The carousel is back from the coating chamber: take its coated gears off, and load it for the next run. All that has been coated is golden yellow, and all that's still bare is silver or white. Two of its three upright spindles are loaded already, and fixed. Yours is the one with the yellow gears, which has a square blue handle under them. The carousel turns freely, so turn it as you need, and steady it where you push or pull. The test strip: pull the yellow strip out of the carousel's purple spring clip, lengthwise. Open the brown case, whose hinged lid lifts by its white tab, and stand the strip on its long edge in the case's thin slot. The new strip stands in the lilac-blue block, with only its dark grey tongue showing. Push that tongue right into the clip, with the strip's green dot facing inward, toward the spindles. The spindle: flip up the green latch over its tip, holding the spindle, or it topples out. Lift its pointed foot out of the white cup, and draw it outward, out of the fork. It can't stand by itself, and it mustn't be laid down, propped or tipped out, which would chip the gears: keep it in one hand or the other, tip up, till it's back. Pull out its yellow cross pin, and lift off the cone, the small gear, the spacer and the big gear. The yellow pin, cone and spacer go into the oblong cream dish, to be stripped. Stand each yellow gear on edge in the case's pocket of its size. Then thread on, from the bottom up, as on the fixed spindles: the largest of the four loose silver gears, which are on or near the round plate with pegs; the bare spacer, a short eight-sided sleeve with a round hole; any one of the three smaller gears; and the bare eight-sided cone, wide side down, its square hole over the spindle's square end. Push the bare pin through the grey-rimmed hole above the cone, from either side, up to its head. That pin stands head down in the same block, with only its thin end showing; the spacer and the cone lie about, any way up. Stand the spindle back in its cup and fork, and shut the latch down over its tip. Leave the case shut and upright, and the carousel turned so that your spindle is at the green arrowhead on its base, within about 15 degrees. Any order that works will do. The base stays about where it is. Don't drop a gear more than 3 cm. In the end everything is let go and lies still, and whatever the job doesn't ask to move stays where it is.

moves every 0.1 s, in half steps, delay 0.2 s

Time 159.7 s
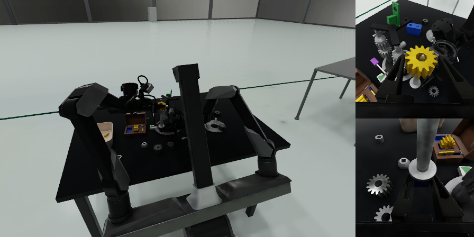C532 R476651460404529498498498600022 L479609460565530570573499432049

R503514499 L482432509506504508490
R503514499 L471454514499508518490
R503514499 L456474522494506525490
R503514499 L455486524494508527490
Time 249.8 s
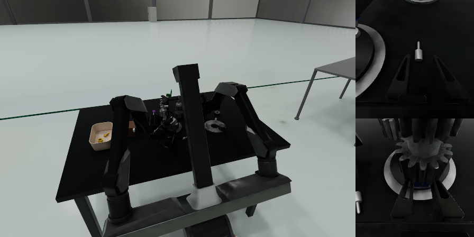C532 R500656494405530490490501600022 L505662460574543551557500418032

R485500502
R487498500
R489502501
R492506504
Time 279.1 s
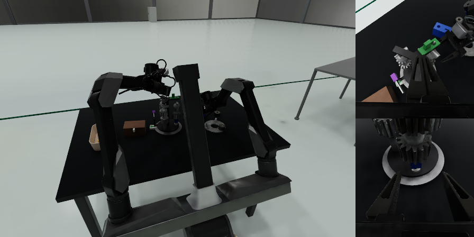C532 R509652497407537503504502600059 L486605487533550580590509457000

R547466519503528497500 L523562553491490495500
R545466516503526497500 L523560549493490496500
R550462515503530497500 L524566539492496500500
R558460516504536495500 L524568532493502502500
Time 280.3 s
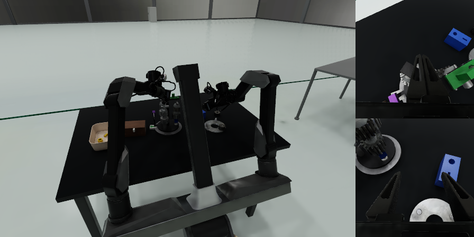C532 R536637503433550555564501577059 L483620505529551581594500467000

R531470508503518499500 L477526440490502505500
R515480505504506499500 L488526436490502505500
R509488505 L504526434491502503500
R508492507 L514528433489504503500
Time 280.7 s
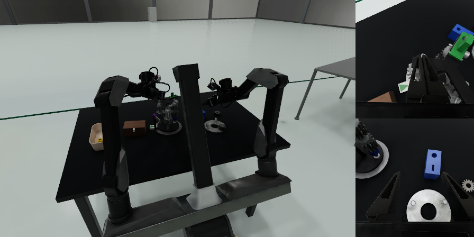C532 R543632504443552564574499567059 L475618498527550582595501468000

R508492507 L530528436489506503500
R508492507 L536522444491504503500
R508492507 L545516457495504503500
R508492507 L548514467495504503500
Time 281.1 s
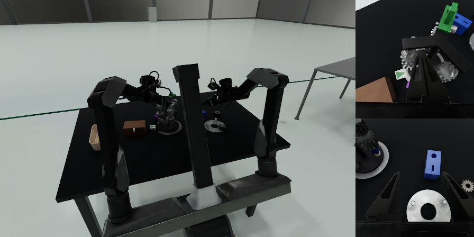C532 R543631504443551564574499567059 L478622487526554580595501468000

R508492507 L544516478495504503500
R509492505 L538512487496504501500
R505494504 L530516490495504503500
R503496503 L526518491495504503500
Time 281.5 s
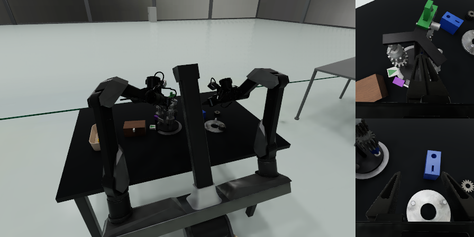C532 R543631504443551564574499567059 L484621483526553581595501469000

R503498503 L521516492495506503500
R504498501 L518516491495506503500
R503498503 L499500477495504503500
R503498503 L482486463492504504500
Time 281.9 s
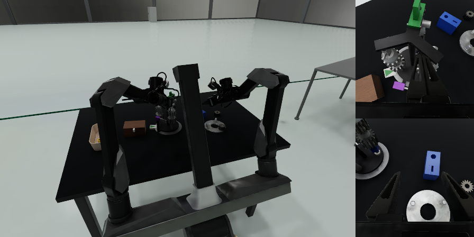C532 R543631504443551564574499567059 L487621483526553581595501469000

R503498503 L459478458495498503514
R503498503 L441478461499488502510
R503498503 L447488467499488504506
R503498503 L444494470497486503521
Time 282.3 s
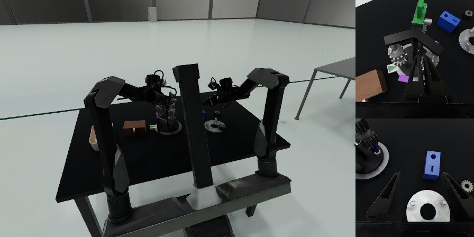C532 R543631504443551564574499567059 L482617479524554581596501471007

L435498472497482501521
L439500473499484502511
L438500470499484504523
L432502469499482504523
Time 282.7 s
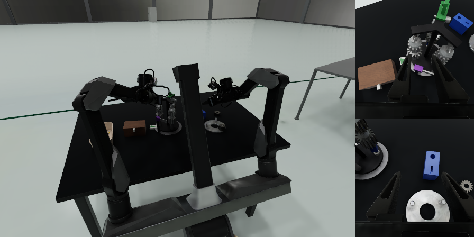C532 R543631504443551565575499566059 L471614474515553584598501482030

L439502473497484503512
L441502473497486503509
L446504473497486503508
L452508473495488503500
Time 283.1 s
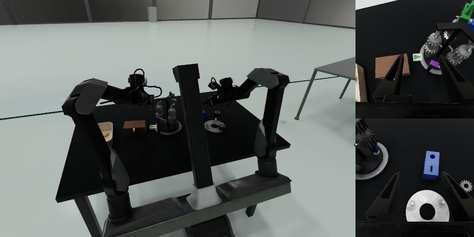C532 R543631504443551565575499566059 L458612471504551586600501495054

L463508478495490503500
L468508482495492503500
L476510484495496503500
L481512486495496503500
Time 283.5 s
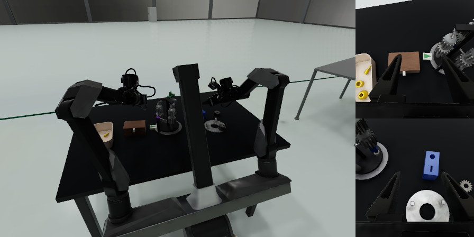C532 R543631504443551565575499566059 L449610468495550586600501505060

L485514487495496503500
L487514488
L489512488495498503500
L489512488
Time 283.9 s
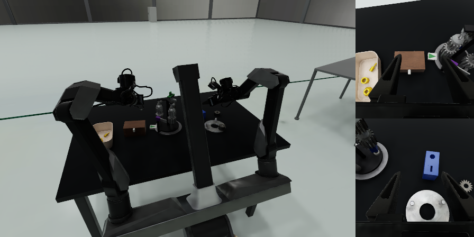C532 R543631504443551565575499566059 L445610467492550586600502508060

L489514488494498500500
L495514490494498500500
L500514492495502503500
L504514493495502503500
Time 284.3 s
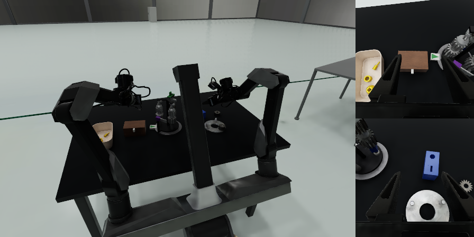C532 R543631504443551565575499566059 L442610466490550586599501511060

L504516493493502502500
L504514495493502502500
L504514495495502503500
L504514495495504503500
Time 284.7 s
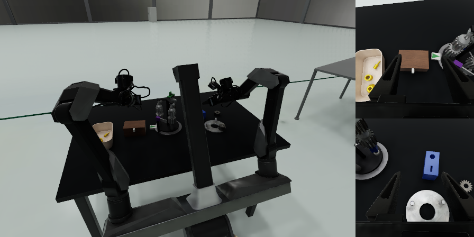C532 R543631504443551565575499566059 L442610465489550586599501512060

L504514493493504502500
L504514493493502502500
L504514495495502503500
L504514495495502503500
L504514495493502502500
L504514495493502502500
L504514495495502503500
L504514495495502503500
L504516495493502502500
L504514495493502502500
L504514495495504503500
L504514495495504503500
L504514493493502502500
L504514493493502502500
L506514495495502503500
